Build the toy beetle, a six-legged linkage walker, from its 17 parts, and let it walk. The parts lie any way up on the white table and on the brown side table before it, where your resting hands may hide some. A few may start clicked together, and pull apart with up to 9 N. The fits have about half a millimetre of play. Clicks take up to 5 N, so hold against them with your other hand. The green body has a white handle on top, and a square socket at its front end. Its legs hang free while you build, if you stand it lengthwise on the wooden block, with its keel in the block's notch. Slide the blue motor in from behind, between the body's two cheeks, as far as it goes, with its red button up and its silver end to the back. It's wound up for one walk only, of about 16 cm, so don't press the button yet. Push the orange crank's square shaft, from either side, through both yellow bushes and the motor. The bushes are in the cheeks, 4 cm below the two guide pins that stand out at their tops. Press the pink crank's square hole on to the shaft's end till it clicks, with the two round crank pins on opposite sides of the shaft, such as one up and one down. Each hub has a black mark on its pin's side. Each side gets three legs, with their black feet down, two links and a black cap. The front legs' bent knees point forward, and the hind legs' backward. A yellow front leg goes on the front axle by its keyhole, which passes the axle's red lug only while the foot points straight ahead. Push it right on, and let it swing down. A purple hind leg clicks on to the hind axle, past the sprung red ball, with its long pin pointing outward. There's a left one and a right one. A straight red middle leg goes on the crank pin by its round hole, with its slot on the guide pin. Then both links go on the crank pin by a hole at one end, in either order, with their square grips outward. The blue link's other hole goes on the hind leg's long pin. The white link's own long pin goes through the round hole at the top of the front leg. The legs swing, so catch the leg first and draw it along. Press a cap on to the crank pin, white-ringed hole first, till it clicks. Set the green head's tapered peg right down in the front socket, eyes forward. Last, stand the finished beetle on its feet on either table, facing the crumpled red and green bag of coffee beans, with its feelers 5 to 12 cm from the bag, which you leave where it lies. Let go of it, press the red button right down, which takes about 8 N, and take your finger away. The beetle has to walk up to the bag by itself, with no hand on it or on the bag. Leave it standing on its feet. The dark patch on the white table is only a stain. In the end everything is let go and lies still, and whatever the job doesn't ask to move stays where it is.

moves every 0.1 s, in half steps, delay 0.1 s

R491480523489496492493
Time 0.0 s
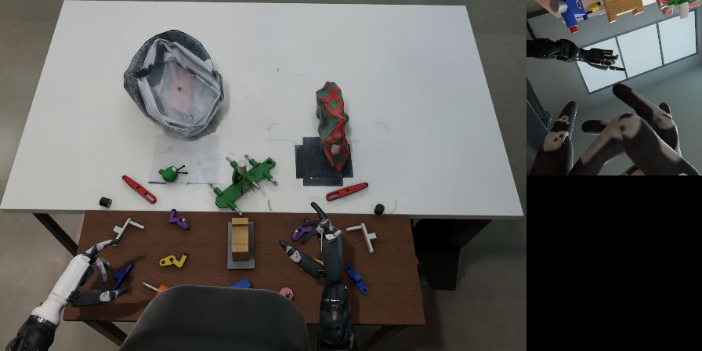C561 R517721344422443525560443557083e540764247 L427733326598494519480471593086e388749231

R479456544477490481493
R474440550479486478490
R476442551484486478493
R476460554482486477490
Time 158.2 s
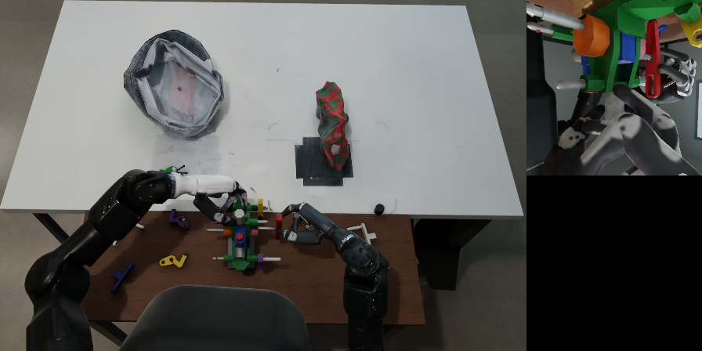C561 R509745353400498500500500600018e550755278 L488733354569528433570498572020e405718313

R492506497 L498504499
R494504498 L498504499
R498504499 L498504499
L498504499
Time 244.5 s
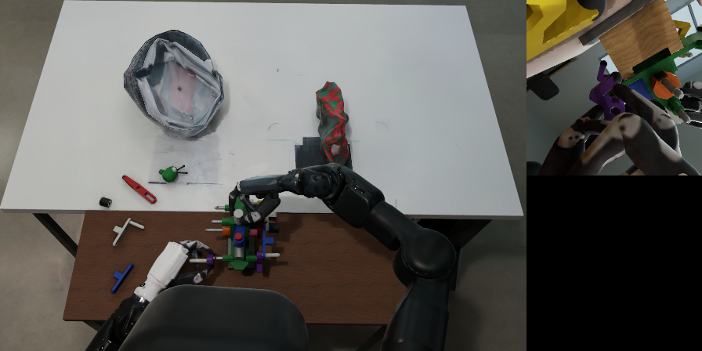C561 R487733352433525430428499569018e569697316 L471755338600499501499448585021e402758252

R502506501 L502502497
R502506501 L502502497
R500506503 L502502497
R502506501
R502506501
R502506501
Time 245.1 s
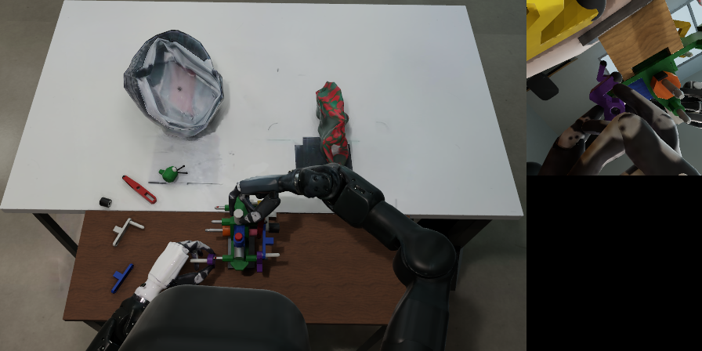C561 R487733352433525430428499569018e569697316 L472755338600499501499448585021e403759252

R502506501 L509500501
R502506501 L516498502
R502506501 L518498498
R502506501 L518498498
R502506501 L513500499
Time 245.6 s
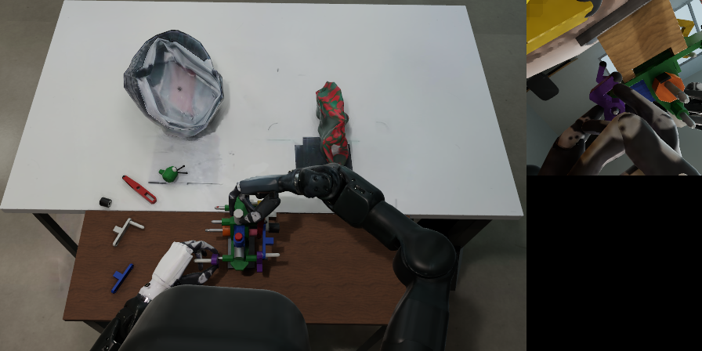C561 R487733352433525430428499569018e569697316 L474755338600499501499448585021e404759253

R502506501 L512500501
R500506503 L514500500
R502506501 L512500501
R502506501 L506500499
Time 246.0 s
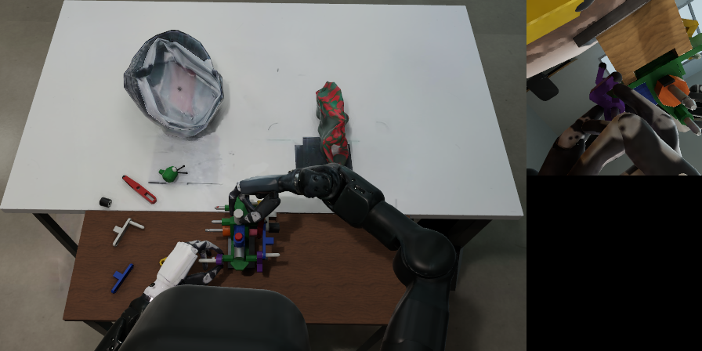C561 R487733352433525430428499569018e569697316 L476755338600499501499448585021e406760253

R502506501 L506500499
R502506501 L506500499
R502506501 L506500499
R500506503 L506500499
R502506501 L506498499
R502506501 L506498499
R502506501 L506500499
R502506501 L504500498
R502506501 L501500498
R502506501 L501500498500500500521
R502506501 L503500500500500500521
R502506501 L503500500500500500513
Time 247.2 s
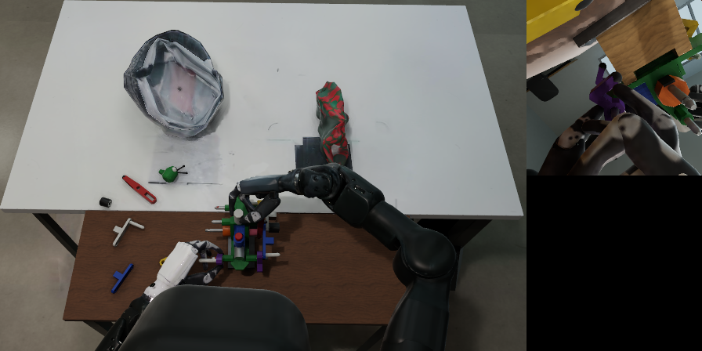C561 R487733352433525430428499569018e569697316 L477755338600499501499448585026e406760253

R502506501 L496498502500498500505
R502506501 L496498502
R502506501 L496500502
R502506501
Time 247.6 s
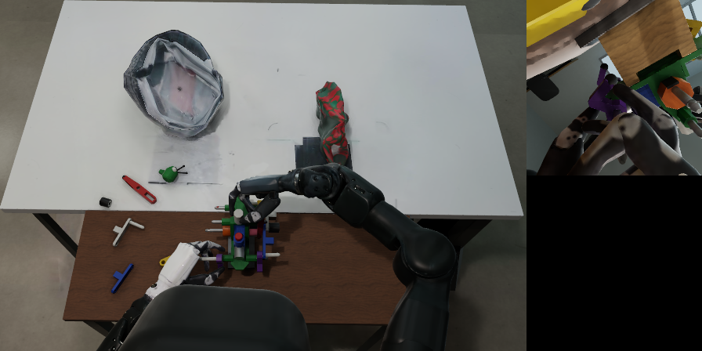C561 R487733352433525430428499569018e569697316 L477755338600500501499448585032e406760253

R502506501
R502506501
R502506501
R502506501
R502506501
R502506501
R502506501
R502506501
R502506501 L474500501
R502506501 L448500500
R502506501 L432498513500500510505
R502506501 L429498528499500519505
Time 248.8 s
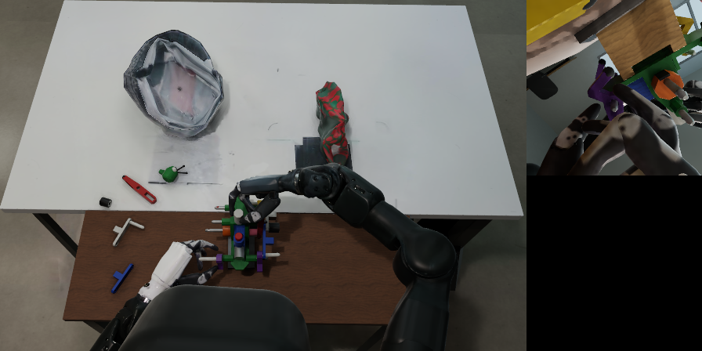C561 R487733352433525430428499569018e569697316 L472754338600499501499448585033e403759253

R502506501 L448496524498500516500
R502506501 L453490535499500522506
R502506501 L451490544497500528506
R502506501 L461484541501500523505
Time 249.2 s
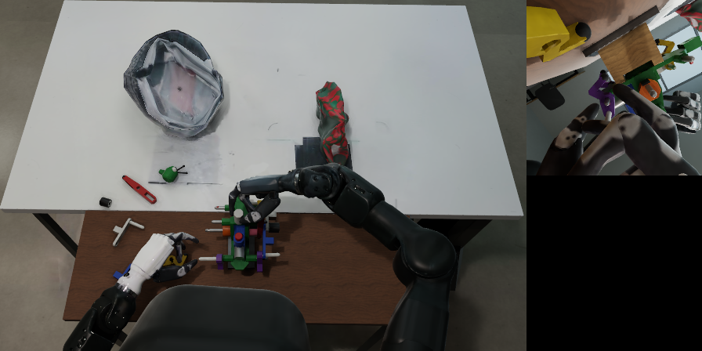C561 R487733352433525430428499569018e569697316 L461755344599514501506451587036e394753257

R502506501 L459484547501500526506
R502506501 L457492553498500533506
R502506501 L470488542501500523505
R502506501 L467488546501500526507
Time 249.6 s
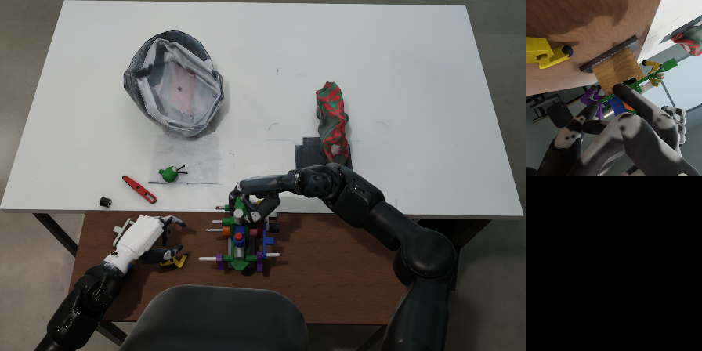C561 R487733352433525430428499569018e569697316 L453753352595532502514453587040e388747266

R502506501 L462498554497500535506
R502506501 L461494565498500538507
R502506501 L461490568500500537506e498460568
R502506501 L467492567499500539508e507464566
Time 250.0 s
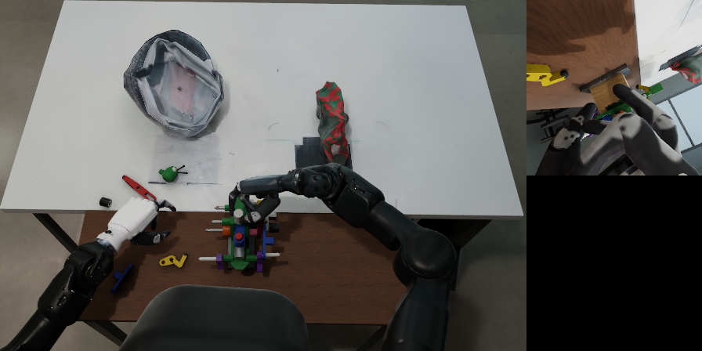C561 R487733352433525430428499569018e569697316 L445754362585553501524459588045e384739276

R502506501 L472494566499500536507
R502506501 L481492565499500536507
R502506501 L482496566498500538506
R502506501 L487496567498500538506
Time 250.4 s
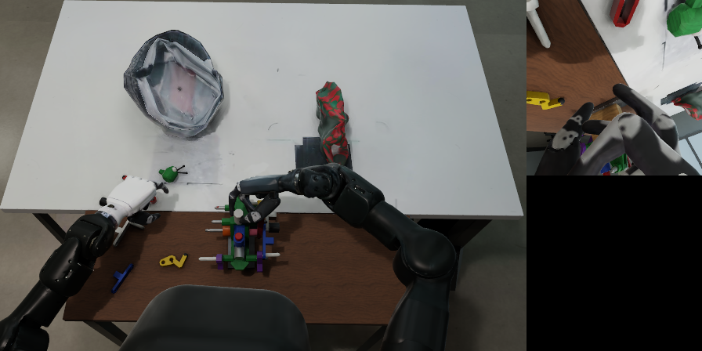C561 R487733352433525430428499569018e569697316 L439756374568574500533469589052e386732288

R502506501 L489498566498500538500
R502506501 L498500565499500536500e547470565
R502506501 L506504563497502535500e557474565
R502506501 L515506558495502531500
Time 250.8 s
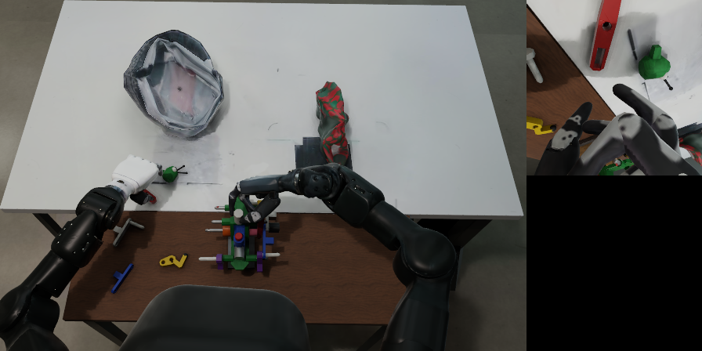C561 R487733352433525430428499569018e569697316 L434757387545589500538481591054e392725300

R502506501 L516506550496502529500
R502506501 L514502542498502523500
R502506501 L515502530499502519500
R502506501 L514504525498502516500
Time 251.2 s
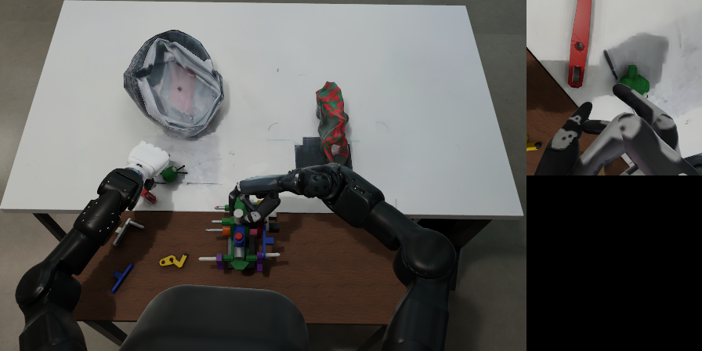C561 R487733352433525430428499569018e569697316 L436759396527596498540490591054e401721310

R502506501 L514506518496502512500
R502506501 L514504515499500509500
R502506501 L510504514499500509500
R502506501 L511506513499502509500
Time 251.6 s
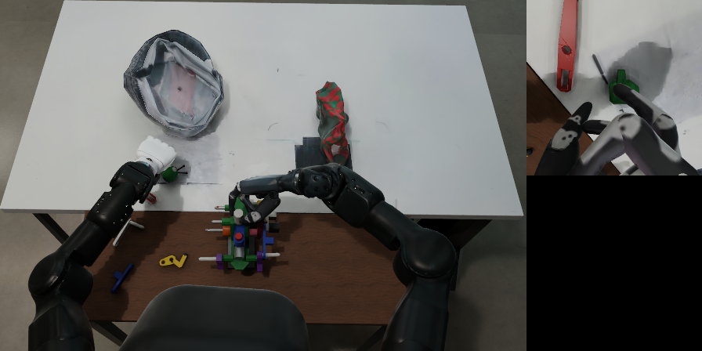C561 R487733352433525430428499569018e569697316 L437761399520598497541494591054e407719313

R502506501 L510504514499502509500
R502506501 L511502513499502509500
R502506501 L509498509
R502506501 L508496503
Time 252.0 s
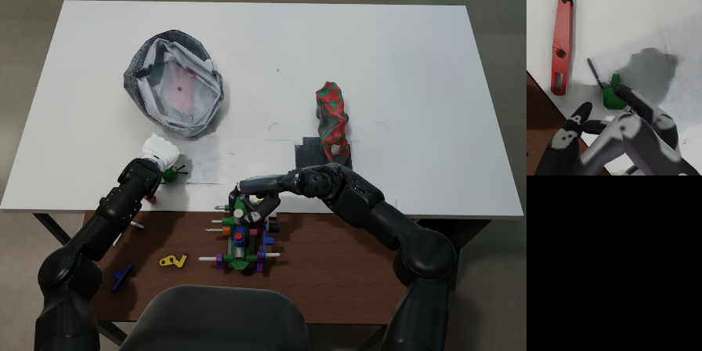C561 R487733352433525430428499569018e569697316 L438762401514599496541497591054e411718316

R502506501
R502506501
R502506501
R502506501
R502506501
R502506501
R502506501
R502506501 L502516501
R502506501 L503528500
R502506501 L505528496
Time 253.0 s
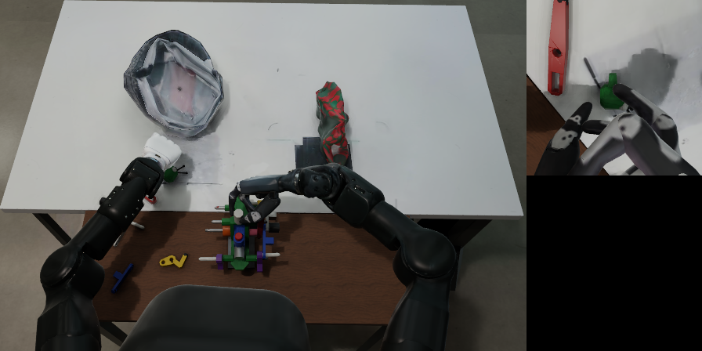C561 R487733352433525430428499569018e569697316 L439763402513599497542497591054e412718316

R502506501 L506526495
R502506501 L502524497
R502506501 L502522497
R502506501 L502518497
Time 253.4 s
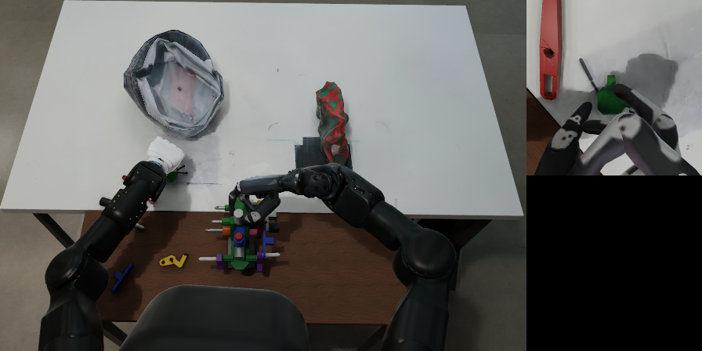C561 R487733352433525430428499569018e569697316 L440766402513599497542497591054e414719316

R502506501 L504518498
R502506501 L504518498
R502506501 L502518497
R502506501 L501512498500500497460
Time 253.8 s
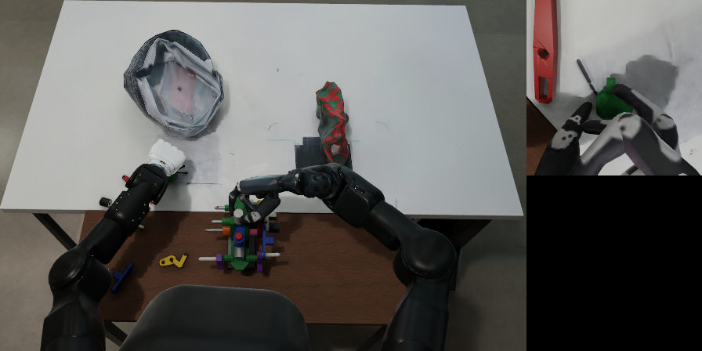C561 R487733352433525430428499569018e569697316 L440769402513599497542497591054e415720316

R502506501 L501508498500500497460
R502506501 L501504498500500500465
R502506501 L500504497500498500465
R502506501 L501504498498498499465
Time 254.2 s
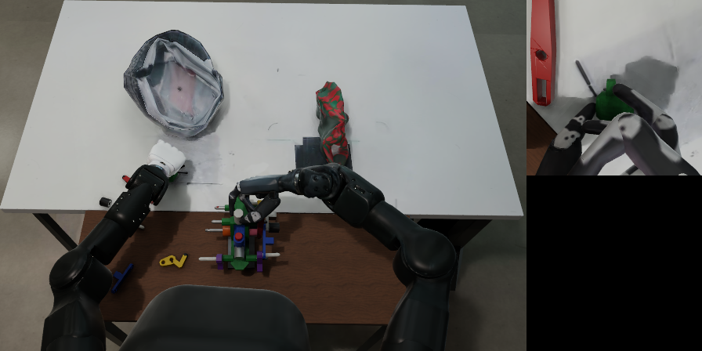C561 R487733352433525430428499569018e569697316 L440770402514599497542497591039e415721315

R502506501 L500506497
R502506501 L501504498
R502506501
R502506501
R502506501
R502506501
R502506501
R502506501
R502506501 L501476498
R502506501 L502448497
R502506501 L516416494499498484490
R502506501 L526394494500494473490
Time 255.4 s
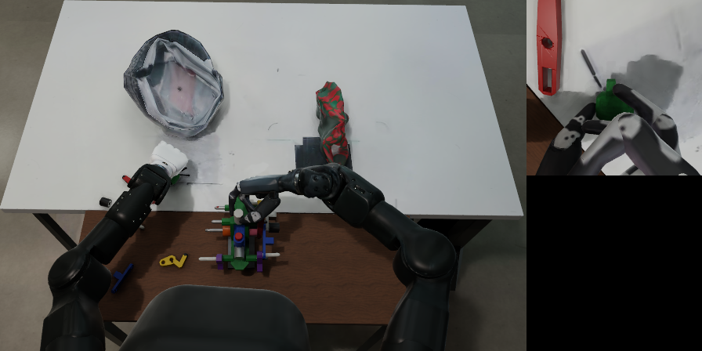C561 R487733352433525430428499569018e569697316 L443767399516599493542500591039e414720315

R502506501 L530396492499490467490
R502506501 L538410488497490463490
R502506501 L540424485495490462490
R502506501 L539432484495490462490
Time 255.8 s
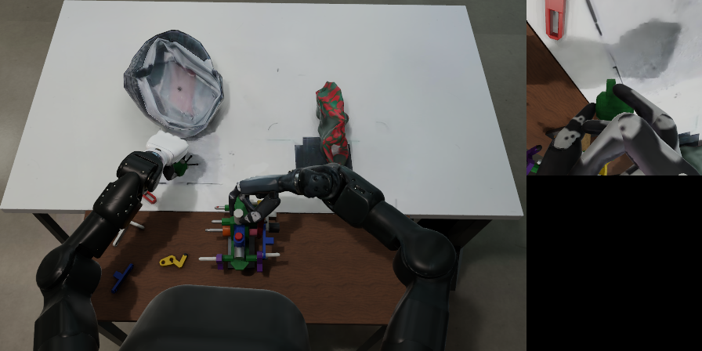C561 R487733352433525430428499569018e569697316 L450750396539591490535495593039e411717316

R502506501 L539440484495490462490e511518495
R502506501 L539446484495490462490e517526493
R502506501 L541460480495490459490
R502506501 L549468476492492460490
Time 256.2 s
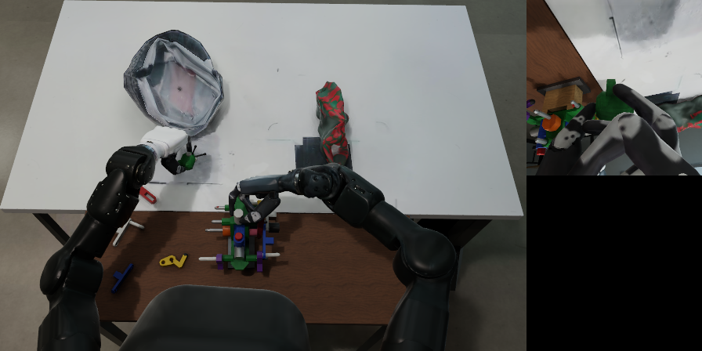C561 R487733352433525430428499569018e569697316 L457739393563578491525490596039e412719315

R502506501 L545474475492492463490
R502506501 L544476477492492463490
R502506501 L545484475492492460490e543550481
R502506501 L544490477492492460490e565562475
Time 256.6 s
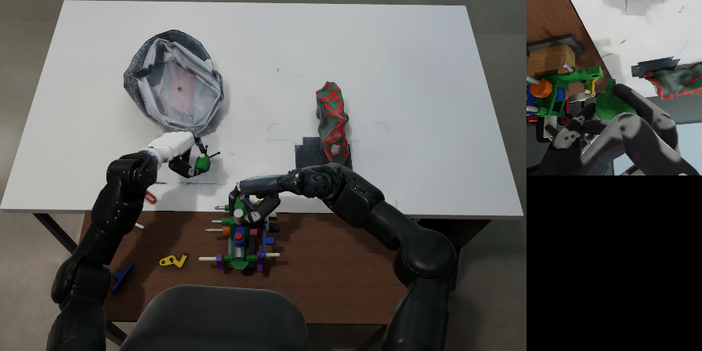C561 R487733352433525430428499569018e569697316 L465734388581558492517490598039e416726313

R502506501 L550500474490492459490
R502506501 L551504473490492459490
R502506501 L546510474492490460490
R502506501 L547514475492490460490
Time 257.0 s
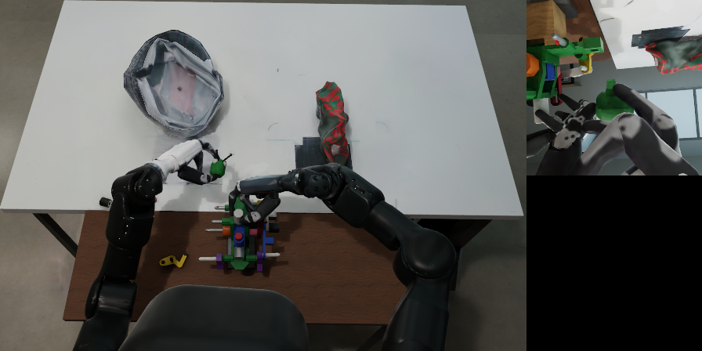C561 R487733352433525430428499569018e569697316 L474734384594533495508492599039e429737307

R502506501 L542524476491492464490
R502506501 L532524483494494471490
R502506501 L522520486496494478490e559524469
R502506501 L516516492497494483490e557516475
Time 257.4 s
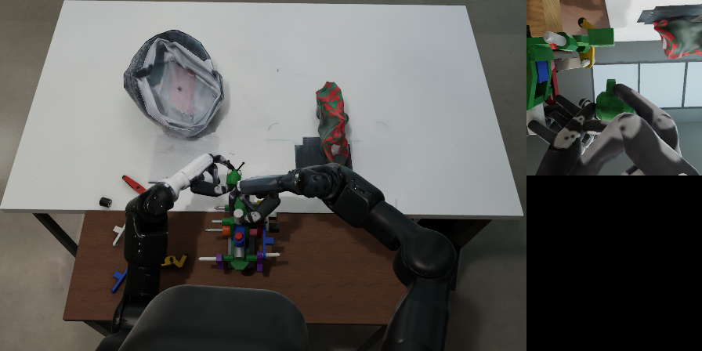C561 R487733352433525430428499569018e569697316 L482739380599512499502496600039e440745300

R502506501 L516504492497498488490
R502506501 L511504495499500494490
R502506501 L504508498501500496490
R502506501 L500510500499498494490e521504491
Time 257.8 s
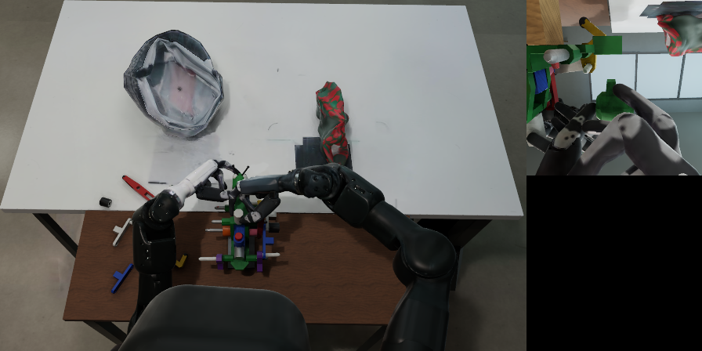C561 R487733352433525430428499569018e569697316 L485741378600505500500498600039e447747296

R502506501 L500512500499498494490e524502490
R502506501 L508510496500500493490
R502506501 L507508497499498494490
R502506501 L499504502
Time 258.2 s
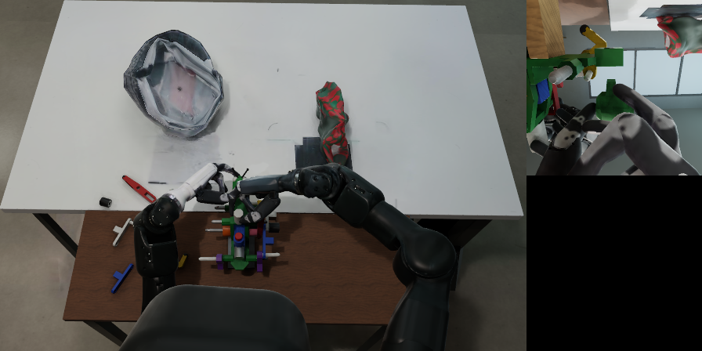C561 R487733352433525430428499569018e569697316 L485744378600502501499498600039e450748295

R502506501 L496498502
R502506501 L495496504
R502506501 L495496504
R502506501 L498496503
R502506501 L498496503
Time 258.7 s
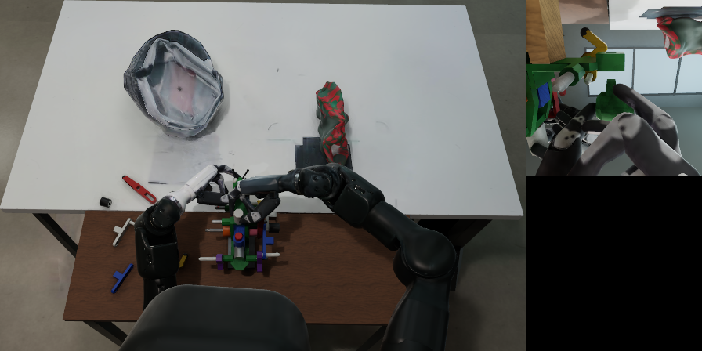C561 R487733352433525430428499569018e569697316 L485744378600501502498499600039e451748294

R502506501
R500506503
R502506501
R502506501 L500504500
R502506501 L500510497500498500490
R502506501 L500512497
R502506501 L500514497
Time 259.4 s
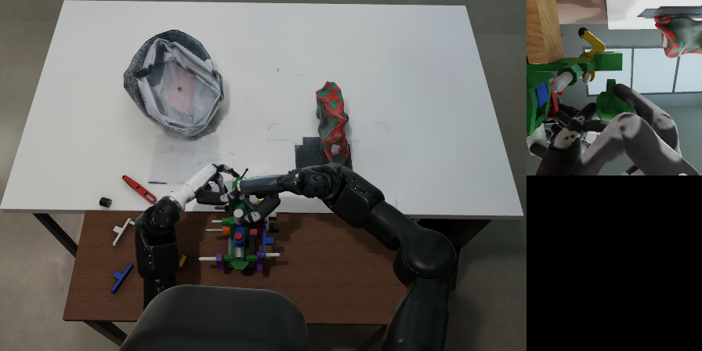C561 R487733352433525430428499569018e569697316 L485745378600500503497499600039e451748294

R502506501 L501508498
R502506501 L501506498
R502506501
R502506501
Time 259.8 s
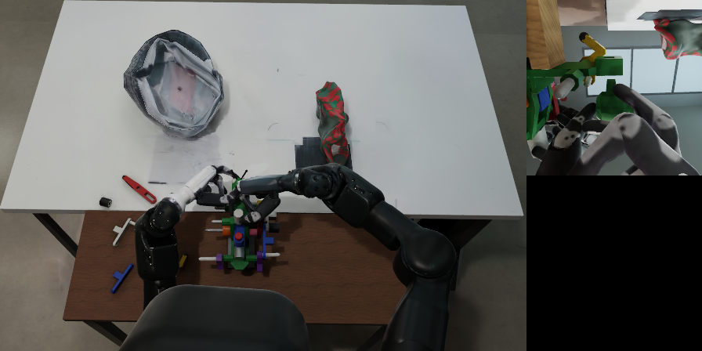C561 R487733352433525430428499569018e569697316 L485746378600501503497498600039e451749293

R502506501
R502506501
R502506501
R502506501
R502506501
R502506501
R502506501 L501502498
R502506501 L504506498
R502506501 L504510498
R502506501 L501512498
R502506501 L501512498
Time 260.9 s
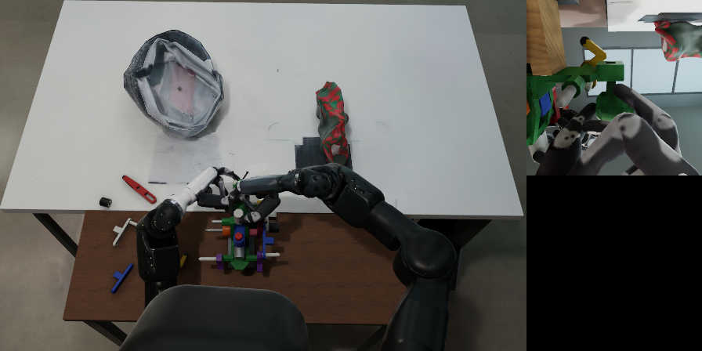C561 R487733352433525430428499569018e569697316 L485747378600500503497498600039e451749292

R502506501 L500512500
R502506501 L498512499
R502506501 L498508499
R502506501
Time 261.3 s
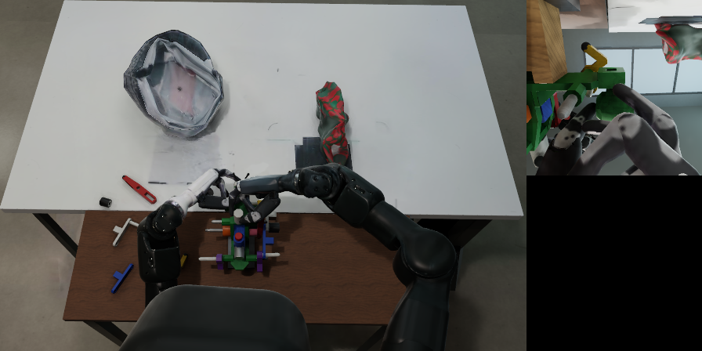C561 R487733352433525430428499569018e569697316 L486749378600500502498498600039e451749292

R502506501
R502506501
R502506501
R502506501
R502506501
R502506501 L500506500
R502506501 L500510500
R502506501 L498514499
R502506501 L498514499
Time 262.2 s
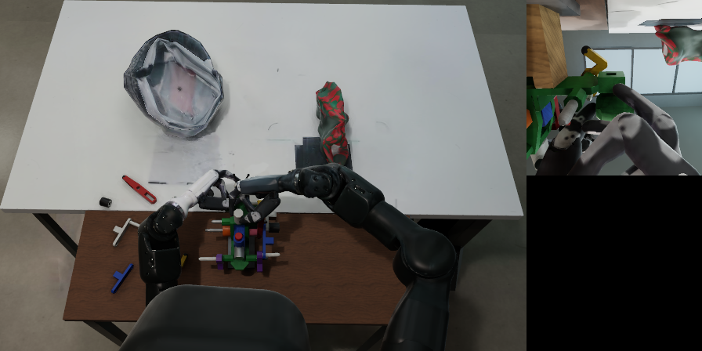C561 R487733352433525430428499569018e569697316 L486750378600500503497498600039e451750292

R502506501 L500510500
R502506501 L500506500
R502506501
R502506501
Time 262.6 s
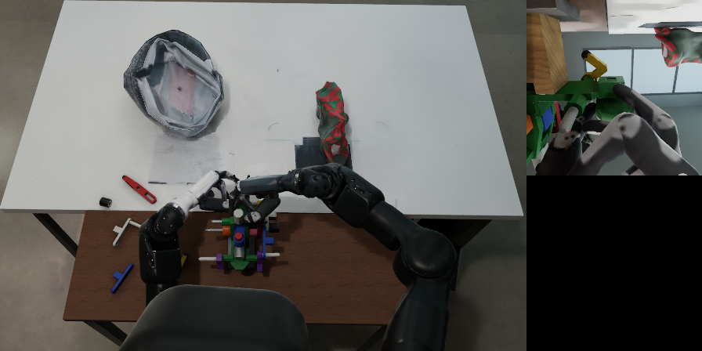C561 R487733352433525430428499569018e569697316 L486751378600500503497498600039e451750291

R502506501
R502506501
R500506503
R502506501
R502506501
R502506501 L500500500
R502506501 L500500500500500500514
R502506501 L500500500500500500513
R502506501 L500500500500500500509
R502506501
R502506501 L499496502
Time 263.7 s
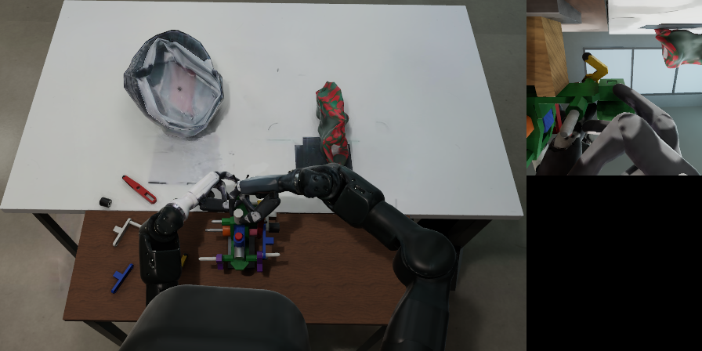C561 R487733352433525430428499569018e569697316 L486752378600500503497499600042e451750291

R502506501 L499496502
R502506501 L500496500
R502506501
R502506501
R502506501
R502506501
R502506501
R502506501
R502506501
R502506501 L471500499
R502506501 L444500499
R502506501 L429486489506500512500
R502506501 L432472478511500523500
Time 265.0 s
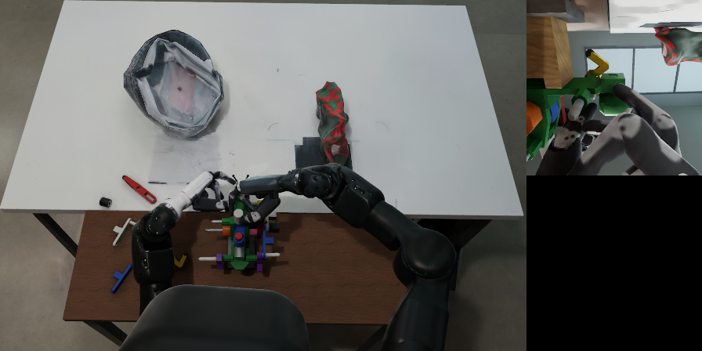C561 R487733352433525430428499569018e569697316 L480751377600501502498498600042e447750291

R502506501 L443460474516502529500
R500506503 L452460471517504534500
R502506501 L458464473519504536500
R502506501 L461464475519506536500
